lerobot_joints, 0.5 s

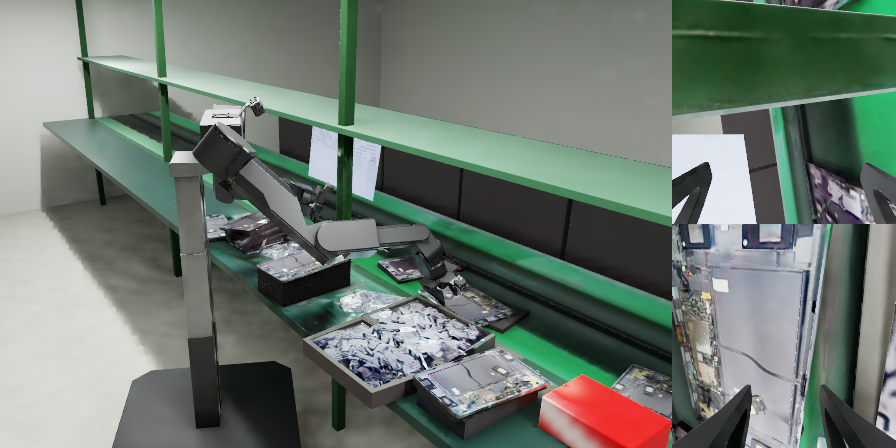R joints -49 19 32 -47 -96 -59 28, 621 -281 57, 42 9 -90, -82 -38 -42, 47. L joints -5 -40 -25 126 -39 -25 -45, 365 229 170, 92 0 -39, -39 -3 -92, 99. Camera 95 -1756 842, 13 93 -34, 99 -13 0
{"right_j1.pos": -49.4, "right_j2.pos": 19.2, "right_j3.pos": 32.0, "right_j4.pos": -47.5, "right_j5.pos": -95.8, "right_j6.pos": -59.4, "right_j7.pos": 27.8, "right_grip.pos": 47, "left_j1.pos": -5.0, "left_j2.pos": -39.8, "left_j3.pos": -24.7, "left_j4.pos": 125.6, "left_j5.pos": -39.2, "left_j6.pos": -24.9, "left_j7.pos": -45.3, "left_grip.pos": 99}

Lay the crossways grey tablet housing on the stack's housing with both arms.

{"right_j1.pos": -49.2, "right_j2.pos": 18.2, "right_j3.pos": 31.8, "right_j4.pos": -46.8, "right_j5.pos": -95.8, "right_j6.pos": -59.3, "right_j7.pos": 27.7, "right_grip.pos": 48, "left_j1.pos": -5.0, "left_j2.pos": -39.8, "left_j3.pos": -24.7, "left_j4.pos": 125.6, "left_j5.pos": -39.2, "left_j6.pos": -24.9, "left_j7.pos": -45.3, "left_grip.pos": 99}
